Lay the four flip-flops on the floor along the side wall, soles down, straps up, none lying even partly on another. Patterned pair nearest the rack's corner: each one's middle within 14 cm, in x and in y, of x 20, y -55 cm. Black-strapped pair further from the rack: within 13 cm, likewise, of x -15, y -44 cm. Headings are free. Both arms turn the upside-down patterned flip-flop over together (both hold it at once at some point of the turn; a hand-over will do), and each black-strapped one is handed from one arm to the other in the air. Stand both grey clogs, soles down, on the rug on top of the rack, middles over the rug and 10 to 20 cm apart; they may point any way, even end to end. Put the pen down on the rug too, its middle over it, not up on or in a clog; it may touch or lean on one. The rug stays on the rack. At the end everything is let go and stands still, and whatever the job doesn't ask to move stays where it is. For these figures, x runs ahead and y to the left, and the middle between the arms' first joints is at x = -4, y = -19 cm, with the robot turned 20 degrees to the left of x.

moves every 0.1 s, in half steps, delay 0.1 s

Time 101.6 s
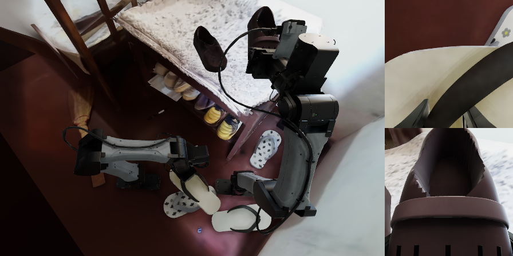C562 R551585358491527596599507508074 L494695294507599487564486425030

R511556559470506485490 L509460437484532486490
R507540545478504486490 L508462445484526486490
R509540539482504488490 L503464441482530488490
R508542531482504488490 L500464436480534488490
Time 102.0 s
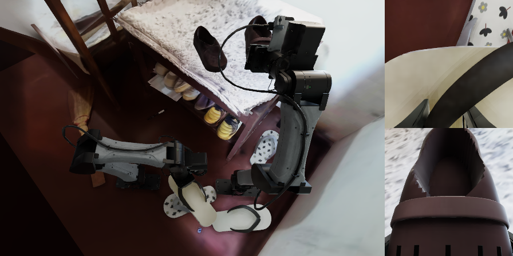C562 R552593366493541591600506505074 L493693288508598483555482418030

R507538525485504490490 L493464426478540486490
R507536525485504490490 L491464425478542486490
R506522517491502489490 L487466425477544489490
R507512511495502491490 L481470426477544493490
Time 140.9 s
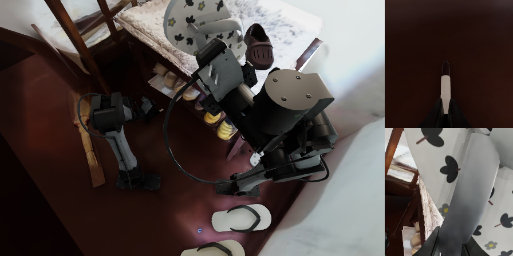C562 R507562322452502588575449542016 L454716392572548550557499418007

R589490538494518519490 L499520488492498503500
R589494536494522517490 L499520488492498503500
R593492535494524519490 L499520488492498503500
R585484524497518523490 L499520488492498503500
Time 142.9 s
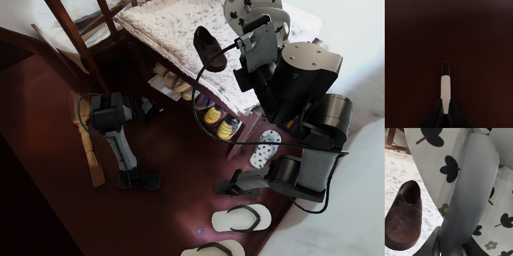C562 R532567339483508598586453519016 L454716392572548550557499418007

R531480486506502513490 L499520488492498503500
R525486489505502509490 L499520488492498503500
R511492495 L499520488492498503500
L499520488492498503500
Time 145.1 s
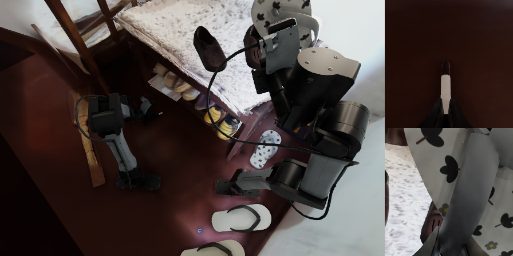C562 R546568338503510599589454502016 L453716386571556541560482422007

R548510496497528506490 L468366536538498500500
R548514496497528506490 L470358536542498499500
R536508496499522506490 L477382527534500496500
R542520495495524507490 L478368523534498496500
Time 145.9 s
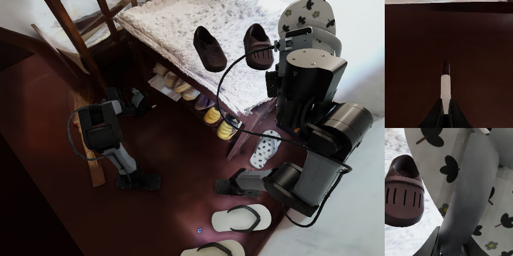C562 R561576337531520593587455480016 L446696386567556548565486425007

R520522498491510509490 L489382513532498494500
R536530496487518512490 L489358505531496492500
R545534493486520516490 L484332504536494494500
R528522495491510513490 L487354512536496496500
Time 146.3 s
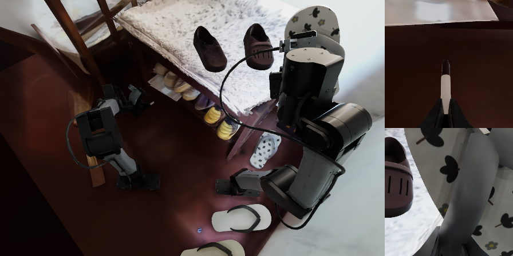C562 R567580336539527588587457475016 L445688385566555551568487427007

R506514499495502511490 L491382513534500494500
R511518495493502509490 L492382503527500493500
R531524486489512511490 L491360495529498493500
R540530483485516512490 L489332495538496496500
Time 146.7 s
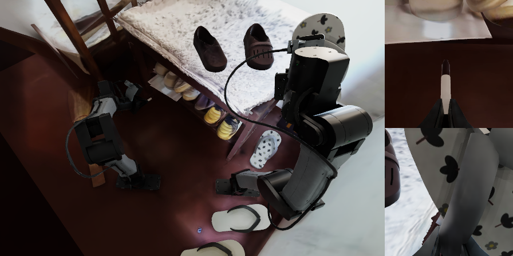C562 R571583335543533584587461470016 L444681384564554554570486430007

R519522490489506509490 L494350499538498498500
R502510498495498507490 L498380500534500496500
R509514493495500507490 L499382492530500495500
R528522483491508507490 L496362484529498493500
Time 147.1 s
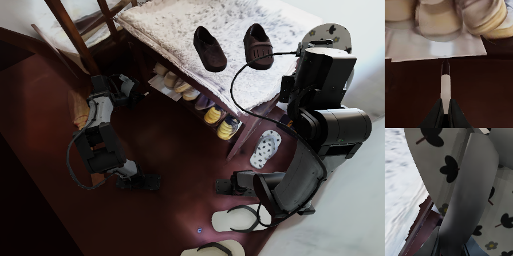C562 R575587333547540579587464467016 L443670384562552559572491432007

R534532478485510508490 L496334482536496496500
R515522488489500505490 L497352488536498498500
R498514496492494503490 L503382490532500496500
R503528490491498507490 L502384484528500495500
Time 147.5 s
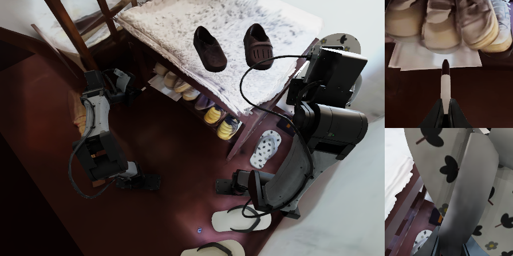C562 R582591331552546572585466460016 L442660382560550562575491434007

R521546475485508510490 L501364476530498495500
R529556468484512514490 L501336472536496498500
R512534482489502509490 L503356475536498500500
R498516496495494505490 L506386479532502498500
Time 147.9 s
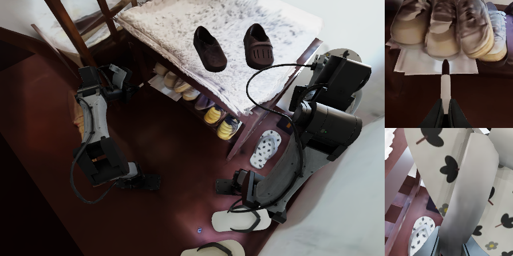C562 R587598326555555563584469455016 L442650380558548566578491438007

R504532496491498507490 L505388473528500497500
R516558484486508514490 L506368467528498497500
R526572479482512516490 L508342463534496498500
R515546488489504511490 L508360467534498500500
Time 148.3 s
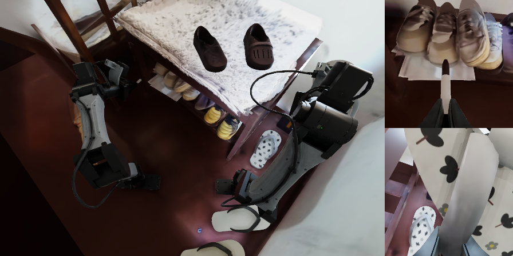C562 R589605324554562557583472453016 L442642379557546568579490440007

R502522498495498505490 L509390471530500500500
R504532498495500507490 L510394469526500501500
R513556488489506513490 L512374464526498499500
R518576486484512518490 L514350462530496500500
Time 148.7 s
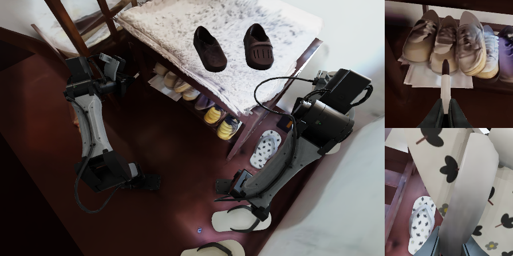C562 R592612322552568552583475450016 L442633377555543571581492442007

R513558492487506514490 L516368462530498500500
R513560492489508513490 L520372463530498500500
R513564488489510513490 L526370461526496499500
R514578486488512518490 L532356460528496499500
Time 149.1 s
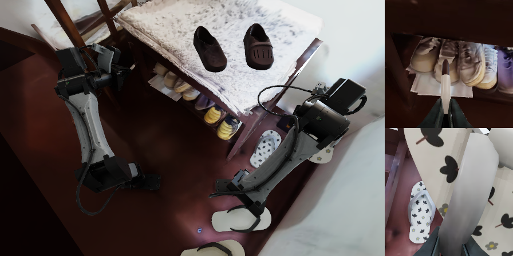C562 R595622321548576544582478447016 L442622376552541575584493446007

R511558491491510513490 L532376462526498499500
R511560491491510513490 L537386472524498499500
R511564489492512515490 L544390481520498498500
R512578484488516520490 L550380484522498497500
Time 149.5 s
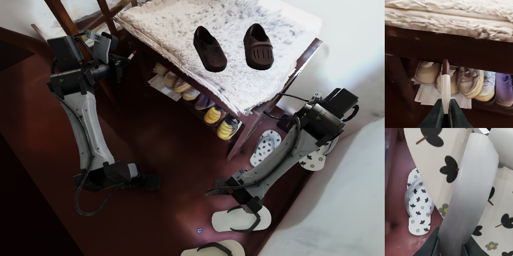C562 R597636319543583535580481444016 L445608375548537580586496450007

R511560489492512515490 L540396479520496498500
R511560487492512517490 L545410489518496498500
R513568486490514517490 L554416500518496498500
R512582484488516521490 L563416509518496496500
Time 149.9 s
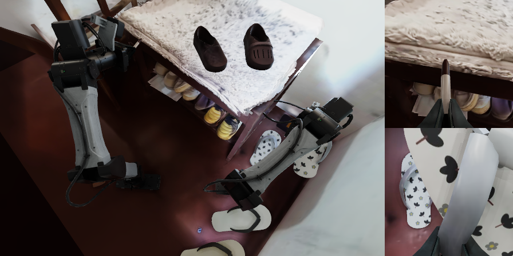C562 R600647316538589527578485439016 L453599377547536581587497451007

R509564489490512517490 L542424501518494496500
R510564485490514519490 L541428503518492496500
R512568482490514519490 L549428506518492496500
R512582480487516524490 L560430513518494496500
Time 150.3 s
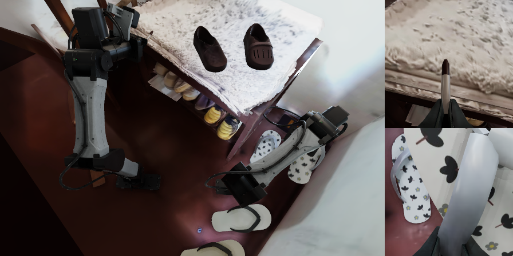C562 R602659314530593519575489434016 L463596384545537581588497453007

R506564485490512519490 L541436505518494496500
R506564483490512519490 L537442506517494494500
R508568481490514519490 L543440507517494494500
R509582477487516524490 L556438512519496494500
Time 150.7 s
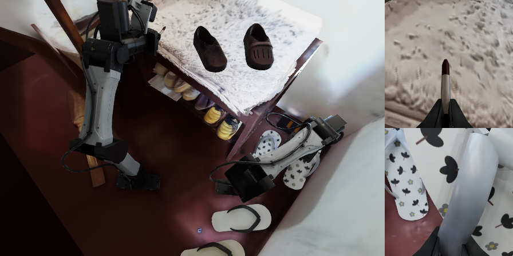C562 R604670311521597512571493430016 L473597390542540582590498456007

R504566481488512520490 L539440506517496492500
R504564479490512519490 L531446504515496492500
R505568475490514519490 L533444504517496492500
R507582471486516522490 L543450505515498492500
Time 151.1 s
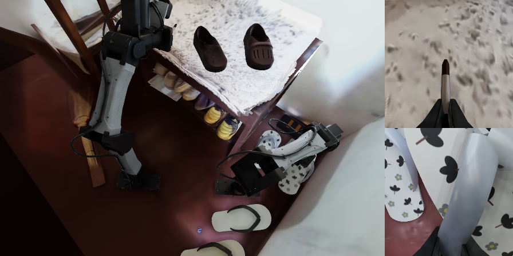C562 R605682308512599505567496426016 L482598396538541583591499458007

R501564478488510520490 L530452500513500492500
R500564480490508515490 L512460497509500493500
R504570479491508513490 L501466490505502495500
R499582476490508515490 L501474490502504496500
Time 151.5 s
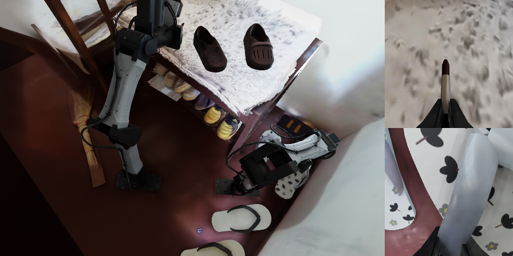C562 R607692305504600502563499422016 L487599400536542583592500460007

R494580481491506513490 L505482493502506496500
R492574487493502509490 L507486495500506496500
R491558491493500507490 L505486493502506496500
R489548491493500507490 L505484493502506496500
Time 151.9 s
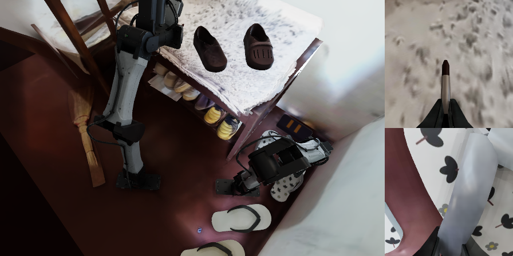C562 R608707304499600500560500420016 L487600401534545582592500462007

R491528491495500505490 L505484491504506496523
R493514491494500503490 L505484491504506496523
R495506493 L505486489504508496514
R497504492 L507486489504508496500
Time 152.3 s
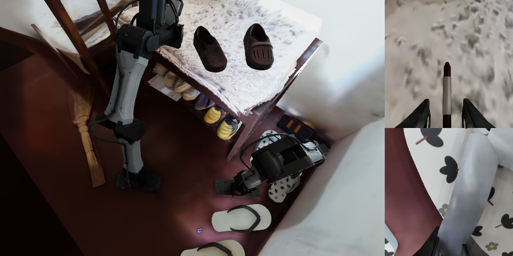C562 R607711303498600499560500420016 L487600401533545583593500462029

R495504493 L505486489504508496500
R495504493 L505486487502508496500
R495504493 L503486488502508496500
R495504495 L503486488502506496500
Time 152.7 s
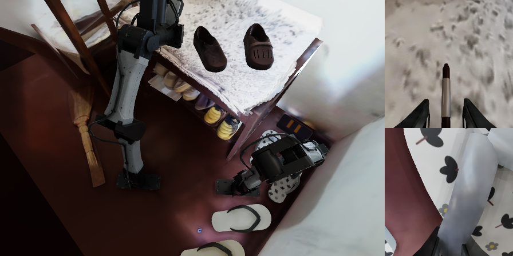C562 R607711303498600499560500420016 L488600402534545583592500462030

R498502496498500502531 L497476472504506496500
R498502498498500502531 L487466459505504495500
R498500500500500502522 L475456443508500497500
L466448437510498497500
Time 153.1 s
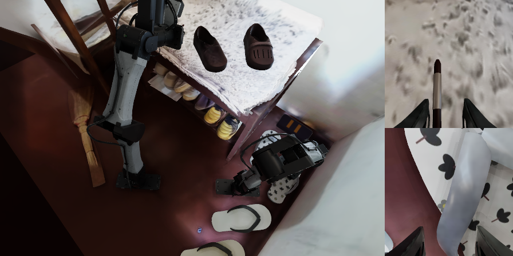C562 R607712302498600497560499420045 L489600398539546580591498458030

L463442440514496496500
L469450457514494496500
R500488504500500498500 L472460465510494499500
R500480504 L475470473508494499500
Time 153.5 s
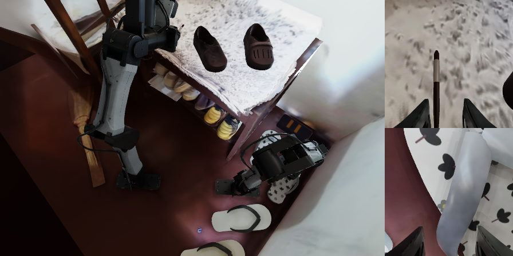C562 R607712302498600497560499420045 L485595390540543581590497457030

R504474504498500496500 L475470475508494499500
R513468505499502492500 L475462473510494499500
R521464508499500488500 L474462471510494499500
R523464509500500486500 L475458475512494499500
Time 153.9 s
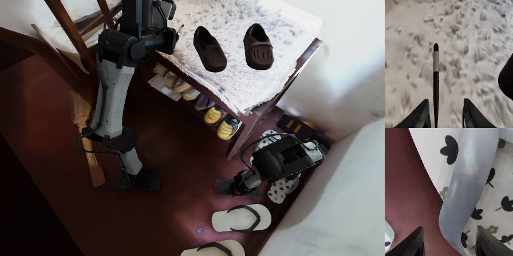C562 R604710301494600494560499420045 L484595387540545580590497457030

R521466510500500486500 L475452475514494498500
R519466510501500488500 L474448471516494496500
R519468510501500488500 L477446475516494496500
R519472510501500488500 L478454480514494498500
